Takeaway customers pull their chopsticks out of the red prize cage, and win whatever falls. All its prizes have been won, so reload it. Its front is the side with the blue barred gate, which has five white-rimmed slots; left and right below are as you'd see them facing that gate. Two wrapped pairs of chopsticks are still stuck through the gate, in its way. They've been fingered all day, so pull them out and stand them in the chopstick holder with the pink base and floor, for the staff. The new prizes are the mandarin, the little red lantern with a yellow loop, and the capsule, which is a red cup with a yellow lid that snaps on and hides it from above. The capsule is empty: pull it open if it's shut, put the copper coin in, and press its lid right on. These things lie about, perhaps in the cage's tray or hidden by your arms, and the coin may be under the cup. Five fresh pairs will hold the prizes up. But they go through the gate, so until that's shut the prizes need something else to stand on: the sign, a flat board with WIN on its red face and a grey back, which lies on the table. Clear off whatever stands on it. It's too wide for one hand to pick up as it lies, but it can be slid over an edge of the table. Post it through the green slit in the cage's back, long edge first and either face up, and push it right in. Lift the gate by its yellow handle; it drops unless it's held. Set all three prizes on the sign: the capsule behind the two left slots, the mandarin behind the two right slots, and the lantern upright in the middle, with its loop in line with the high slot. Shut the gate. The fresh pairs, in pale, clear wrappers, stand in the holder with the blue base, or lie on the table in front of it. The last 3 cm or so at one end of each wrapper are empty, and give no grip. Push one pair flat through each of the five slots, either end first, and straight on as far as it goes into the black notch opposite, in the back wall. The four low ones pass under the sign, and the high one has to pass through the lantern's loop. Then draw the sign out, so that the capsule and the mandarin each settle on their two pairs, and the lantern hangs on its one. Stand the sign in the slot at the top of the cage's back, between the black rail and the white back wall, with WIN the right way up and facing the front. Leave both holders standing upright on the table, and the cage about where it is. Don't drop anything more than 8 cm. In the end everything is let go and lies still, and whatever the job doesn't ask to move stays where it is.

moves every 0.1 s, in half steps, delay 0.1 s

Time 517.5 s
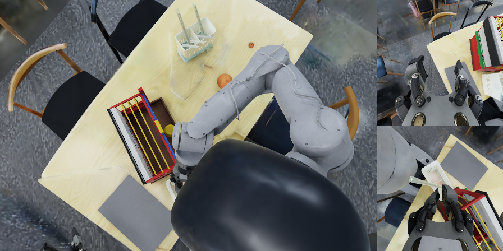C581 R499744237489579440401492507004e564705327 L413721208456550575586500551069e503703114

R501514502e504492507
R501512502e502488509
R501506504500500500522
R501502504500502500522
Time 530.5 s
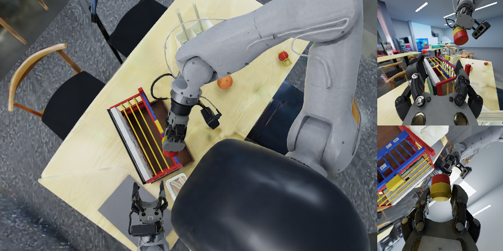C581 R488712269474562426525430433051e563621324 L473726246495462593599506508069e523718132

R445494471485502497490
R437492467483500499490
R455494476487500498490
R470510478489500499490
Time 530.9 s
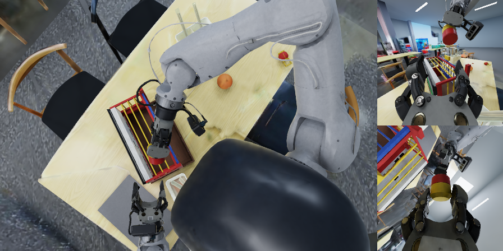C581 R478711263474554420523423440051e555626325 L473726246495462593599506508069e523718132

R479522479489500499490
R484526479490500498490
R487520482492500499490e482534510
R488512486493500501490e488530510
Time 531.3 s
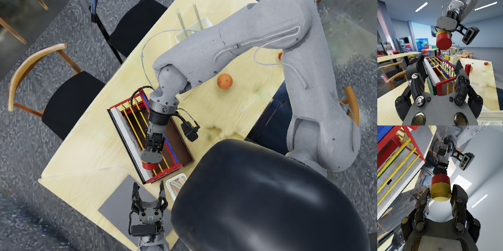C581 R474715260474549417523420445051e549631326 L473726246495462593599506508069e523718132

R489510491494500500490
R492508494494500500490
R493506492
R493506492496500501490
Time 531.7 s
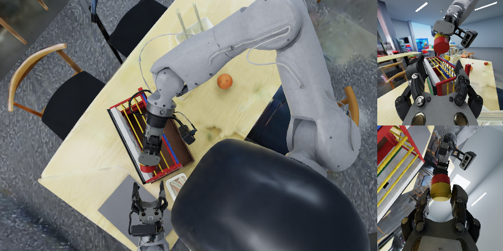C581 R473717258474547416522418448051e547635327 L473726246495462593599506508069e523718132

R492504491
R493506492497500500490
R495502494e500514506
Re504510507
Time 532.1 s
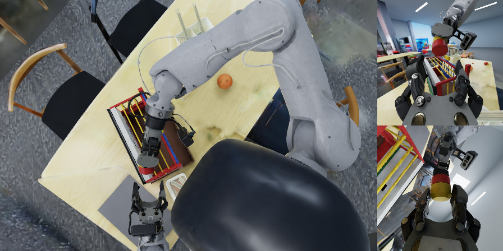C581 R471719257474546415522417449051e545637327 L473726246495462593599506508069e523718132

hold
hold
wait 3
L498488523503498500500
L496478538
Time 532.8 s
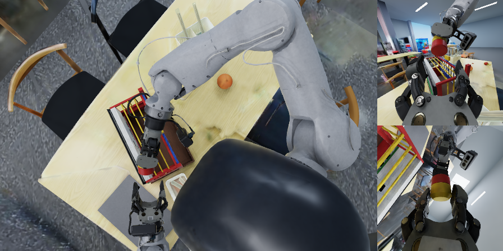C581 R471718257474545415522417449051e546638327 L473726247495462593599506508069e523718133

L497472542506500500500
L495476534506500500500
L497484524
L498480528
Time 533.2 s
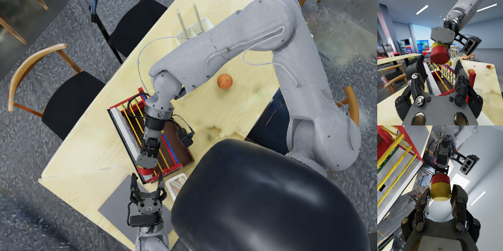C581 R471718257474545415522417449051e546638327 L472722254495460592599507509069e523721138

L499472541
L498474528504500499460
L499488508504500499460
L500498500502500499460
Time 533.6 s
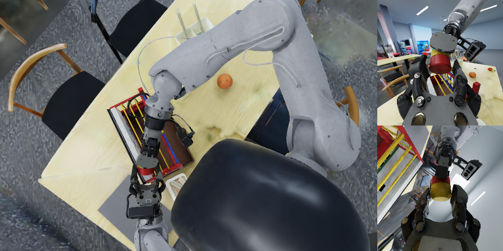C581 R471718257474545415522417449051e546638327 L472718259495459591599506509052e523723141

L500500500500500500460
L500500500500500500460
L500500500500500500460
hold
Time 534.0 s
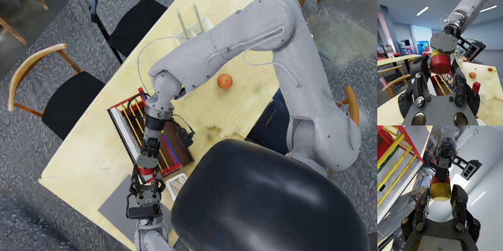C581 R471718257474545415522417449051e546638327 L472718259495459591599506509052e523723141

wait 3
R499494508 L501506492
R500490516 L501510486
R497490515 L499510487
R499492511 L501508489
R501492510 L501508489
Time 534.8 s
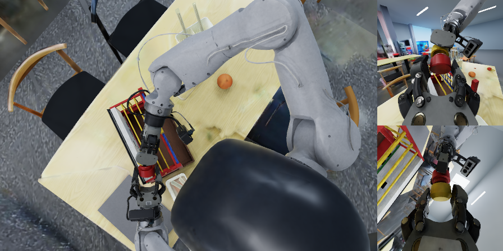C581 R471717259474545415522417449051e547638328 L472720256495459591599506508052e523722140

R501492513 L499510487
R501492510e512506508 L498510489
R501492510e512506508 L499508490
R501492510 L501508489
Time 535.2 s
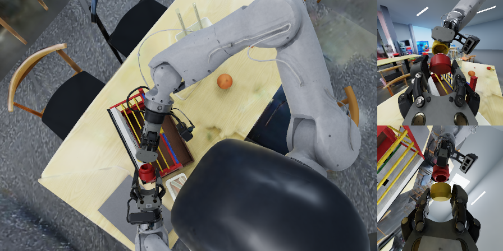C581 R471715261474545415522417449051e548638329 L472721254495459591599506508052e522722139

R501496507 L501506492
L499504496
hold
hold
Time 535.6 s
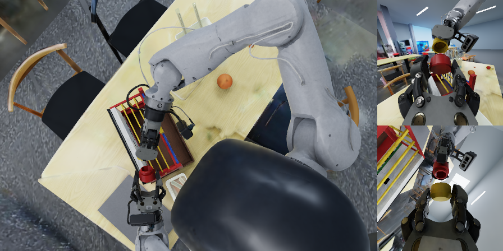C581 R471715262474545415522417449051e552636329 L472722253495459591599506509052e523721138

hold
R526498515509506498490
R552496529520510496490
R556494531522510494490
R546516526519508497490
R542544524521508497490
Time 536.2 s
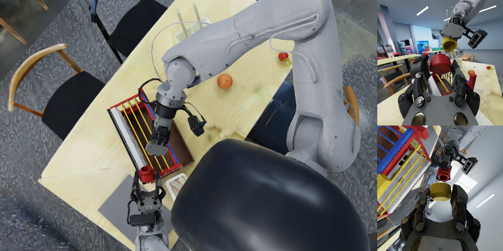C581 R480716268470557424516424437051e559631330 L472722253495459591599506509052e523721138

R545558524522510494490
R530536513513506497490e522504507
R532536512512506495490e521508509
R536548517516508497490
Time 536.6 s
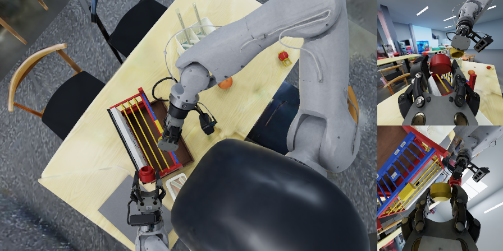C581 R486725272467567433510432427051e564629330 L472722253495459591599506509052e523721138

R545558519519508494490
R532538512512506495490
R530538513513506497490
R535550520519508497490
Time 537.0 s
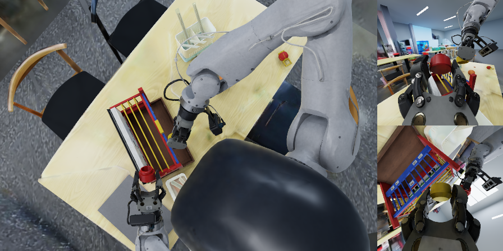C581 R493734276465575443505441419051e566630331 L472722253495459591599506509052e523721138

R547558520519508494490
R533536511512504495490
R532538512512506495490
R537550518519508497490
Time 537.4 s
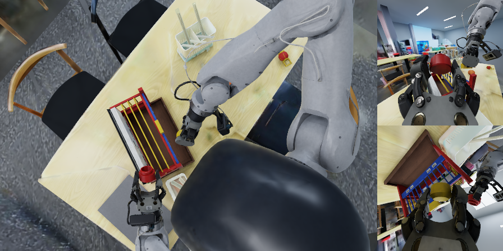C581 R499743280464581454499450413051e566630331 L472722253495459591599506509052e523721138

R548562519520508493490
R535540507512504495490e495516507
R535540510512504495490e495518510
R539550517517508496490
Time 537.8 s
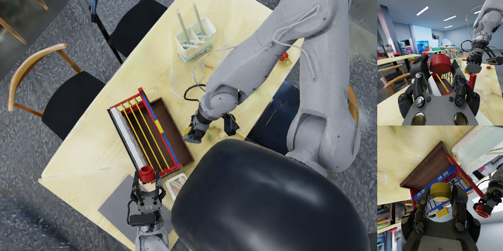C581 R505752284464587466493461408051e564632332 L472722253495459591599506509052e523721138

R547560517520508493490
R535540507512504495490
R531544505512504495490
R533556514517508496490
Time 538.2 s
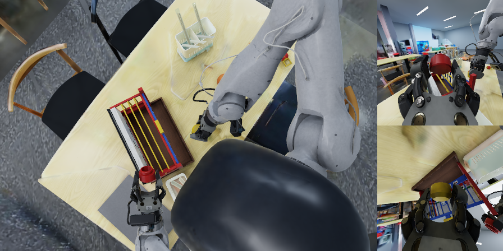C581 R511762288464591479487473405051e561637333 L472722253495459591599506509052e523721138

R540568510519508491490
R530546501510504494490
R523548499512504495490
R522560510517508496490
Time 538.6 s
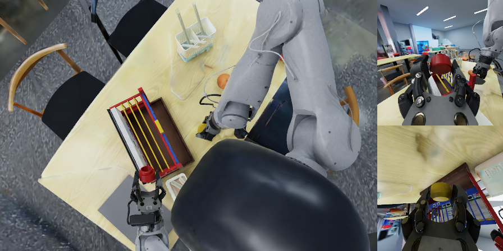C581 R517772291466594492481485403051e556647335 L472722253495459591599506509052e523721138

R530570504518508493490
R521550500512504495490
R515542495506502498490
R508542501506502498490
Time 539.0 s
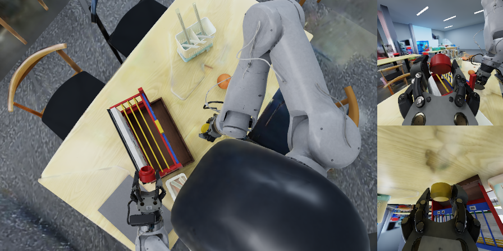C581 R520782293469595502476495403051e551658335 L472722253495459591599506509052e523721138

R510542499506502498490
R506534498504500499490
R507528496503500497490
R504522499
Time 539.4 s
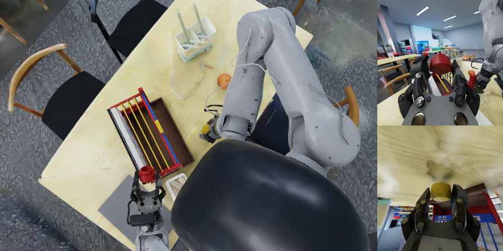C581 R522789293470595506475498403051e549665335 L472722253495459591599506509052e523721138

R503514497503500500490
R502510499
R502512496
R500512497e485506492
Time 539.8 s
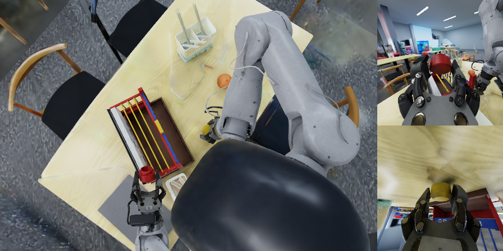C581 R522792293470595507474500403051e548668334 L472722253495459591599506509052e523721138

R500512497e482506492
R502514499
R502510499
R500506497499500498517
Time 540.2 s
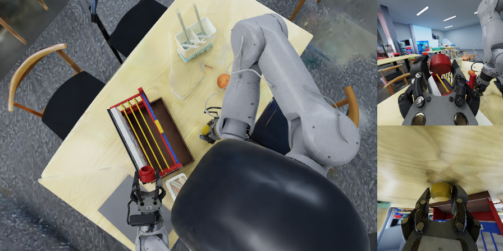C581 R522794293470595507474499403051e546669333 L472722253495459591599506509052e523721138

R500502497500500500517
R500500497500498500515
hold
hold
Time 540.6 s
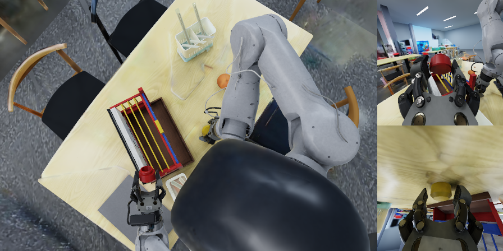C581 R522794293470595507474499403067e546668333 L472722253495459591599506509052e522721138

hold
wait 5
R502456499 L507468505497516503490
R506412498 L515436508494532505490
R492392494487498503500 L518424511495538510490
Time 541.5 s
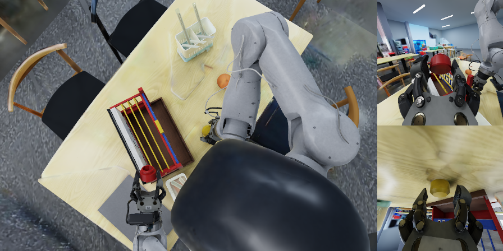C581 R523786292471595506476499403067e548661333 L474717254505462592600507497052e517721136

R482394489476496505500 L523436517494538508490e405498482
R472406495474496507500 L531464523495536507490e399496487
R472418495476496505500 L544486526494536508490
R475436498481498506500 L535498525494526505490
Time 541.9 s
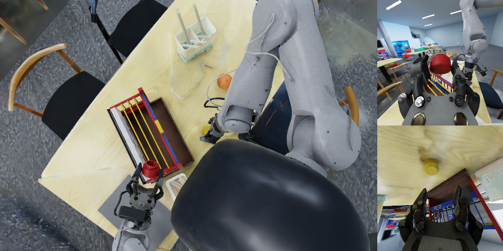C581 R520768288469594486480479404067e557642334 L481709258530466589595510471052e502721135

R476436497480498507500 L538502528497524505490e430498513
R478432490476496505500 L547512533495528504490e418496521
R475438495481496506500 L545516530494528505490
R473438497480496507500 L543512531495528504490
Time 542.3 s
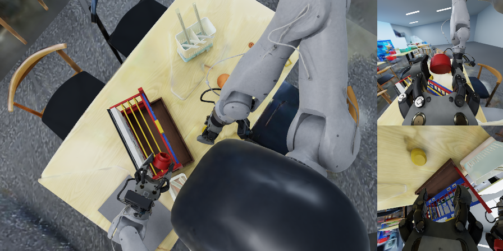C581 R516756285468590470484464408067e567632332 L489710264547470583588512455052e489721139

R475434493476496505500 L546512534495530504490e436500545
R475440498480498507500 L543510531497526505490e433494539
R475440495480498507500 L522508516498514504490
R475434490476498505500 L507502505
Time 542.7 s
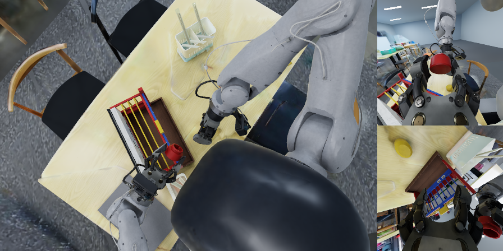C581 R513744282467582454489448415067e576627331 L496712269560473575580513441052e480721145

R473440494478498506500 Le468482493
R473440494478498506500 Le458476491
R475434490476496505500 L503504497
R475440493478496506500
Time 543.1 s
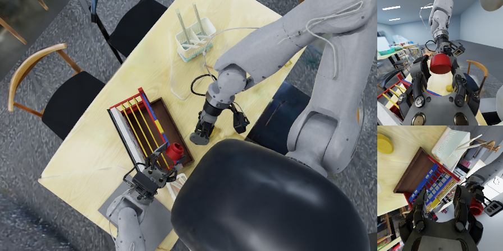C581 R509731279467572439493433426067e581626330 L496712269560473575580512441052e474718145

R475440493478498506500 Le473484497
R477438491476496505500 Le468480496
R478442493478496506500
R483466499490500504500
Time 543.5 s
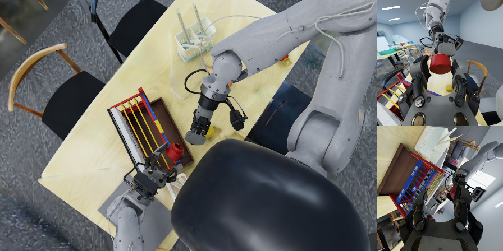C581 R506719276468560427497422437067e584627330 L496712269560473575580512441052e471716144

R489474496491500502505
R489470494489498502505 Le479486500
R486470496489498502500 Le475482498
R487476498491500502500
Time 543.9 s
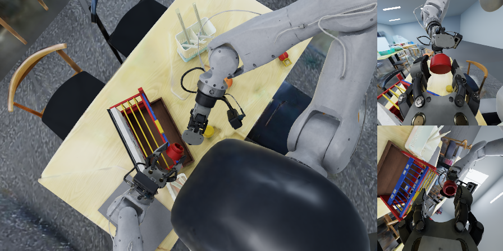C581 R504714275468555423499418443071e584628331 L496712269560473575580512441052e469715145

R492482499493500504500e508510506
R493484498494500502500
R493486498493500501500
R493488498 Le484488500
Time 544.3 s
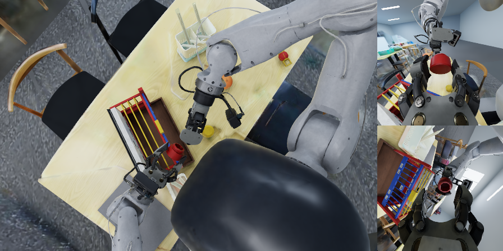C581 R503711274468551420500416446071e585628331 L496712269560473575580512441052e467713145

R494488500496500501500 Le482486500
R494488500496500501500
R494490500
R496496501
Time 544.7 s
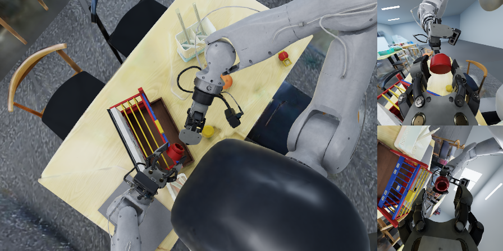C581 R502709274469549419501414448071e584629331 L496712269560473575580512441052e465712145

hold
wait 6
R487508482
R475516468499498498500
R479522463
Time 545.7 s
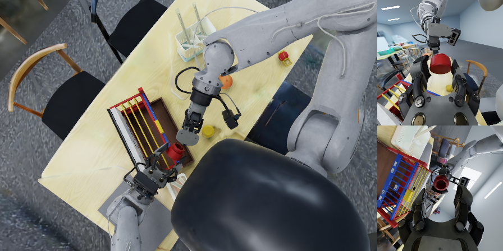C581 R499709271468548418501414449071e581629332 L496712269560473575580512441052e465712145

R482520470
R490514479
R491512484
R490510485
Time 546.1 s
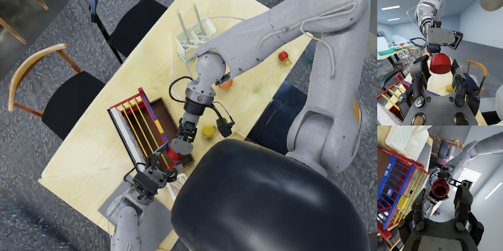C581 R496712267469548418501414450071e575630332 L496712269560473575580512441052e465712145

R491510487
R494508490500498500500
R495508491
R492506491
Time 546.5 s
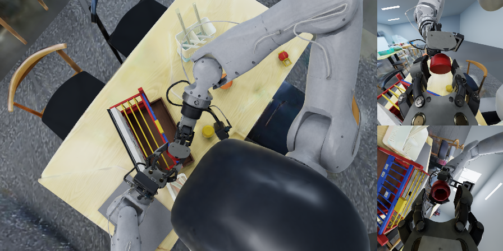C581 R495714265469548418501414450071e571630332 L496712269560473575580512441052e465712145

R494506490
R495506491
R498506494502498499460
R499504498502500499460
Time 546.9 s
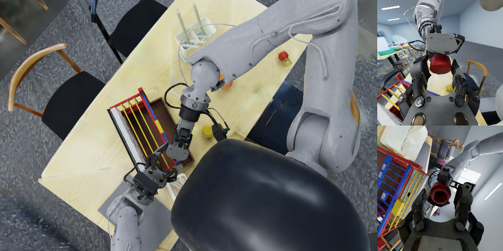C581 R494714263470548418501414450060e569631332 L496712269560473575580512441052e465712145

R500502500502500499460e503506503
R500500500500500500460
R500500500500500500460
R500500500500500500460
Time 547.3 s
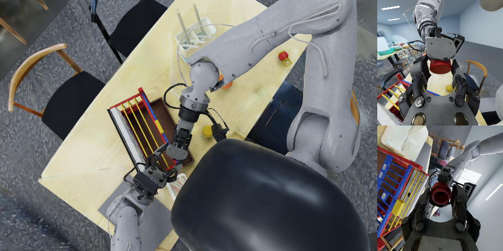C581 R494715263470548418501414449051e569631332 L496712269560473575580512441052e465712145

hold
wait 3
L500500500500500500518
L500500500500500500518
L500500500500500500515
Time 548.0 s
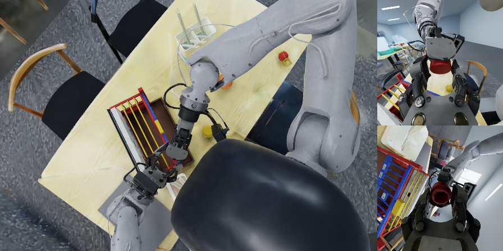C581 R494715263470548418501414449051e569631332 L496712269560473575580512441064e465712145

hold
hold
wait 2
L492506491
L487510485
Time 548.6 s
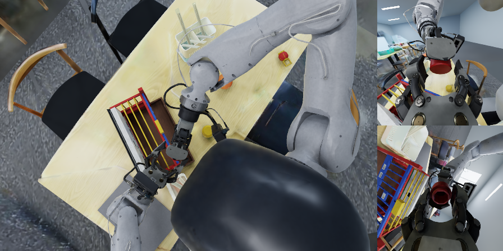C581 R494715263470548418501414449051e569631332 L496712268560473575580513441067e465712144

L486514483
L490512485
L491510487
L492508488e488486492
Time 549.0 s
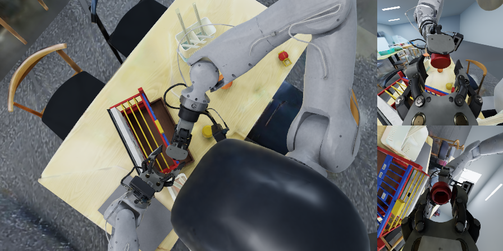C581 R494715263470548418501414449051e569631332 L493714265560473575580513441067e465710143

L494508490e488486492
L494508490
L492506491
L495506494
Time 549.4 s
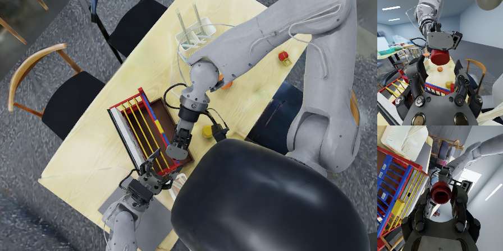C581 R494715263470548418501414449051e569631332 L492715264560473575580512441067e463708142

L499504496
hold
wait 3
R522510516503502495490 L482506476497498500500
R543520534509502489490 L462510456496494501500
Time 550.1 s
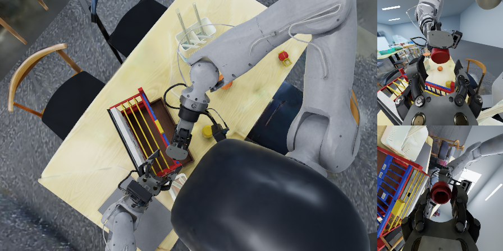C581 R495715264470549418499414448051e571631332 L491715262560473575580512441067e463706139

R550520542511504488490 L453514448493492501500
R546530534514504488490 L460488463492488499500
R545544527517504486490 L466464476487482498500
R548550525517506483490 L469450479486480499500
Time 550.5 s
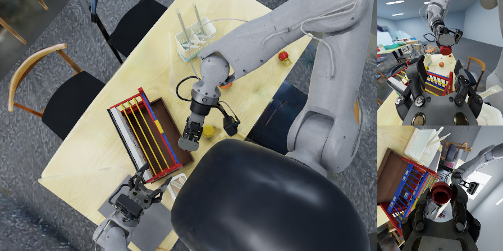C581 R505722272474560425490420440051e577629332 L482714254552478582585508448067e462698131

R533532516509504489490e515502503 L481468484490488501500
R533532516509502489490e513504502 L475478487490488501500
R540544521514504485490 L464482489487484498500
R547552523517506483490 L456480486486482499500
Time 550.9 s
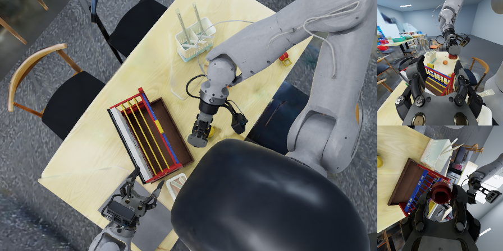C581 R512731276478569431480428434051e579629332 L476708251543485589590503457067e462688124

R532534515511504488490 L472488490490488501500
R531534518511502488490 L465498490490486501500
R536548527515502484490 L451506492487482498500
R542556530518504481490 L440510489486480499500
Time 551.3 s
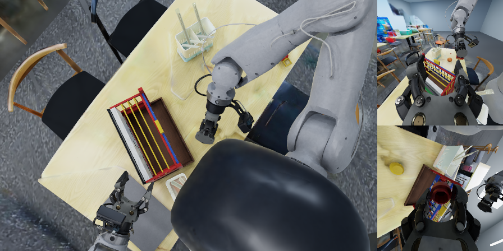C581 R519739281483577439472437428051e578628331 L467707249532492594595499467067e461679120

R529538518511502488490 L461506494490488501500
R526538520511502488490 L459508493490488501500
R528550532515504484490 L448508492489482499500
R531560539517506480490 L436512490486478499500
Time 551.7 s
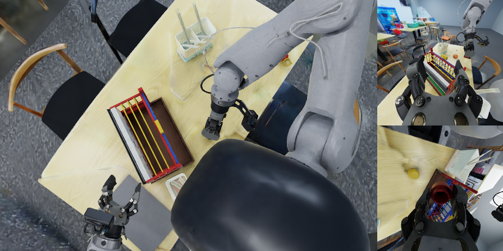C581 R524747285488583446465446424051e574628331 L459709248524499597597497476067e461674118

R520538523511502488490 L462508493489488499500
R514540525511502488490 L464508489489488499500
R513552536515504484490 L453508485489484499500
R515562545517504480490 L443510480486480499500
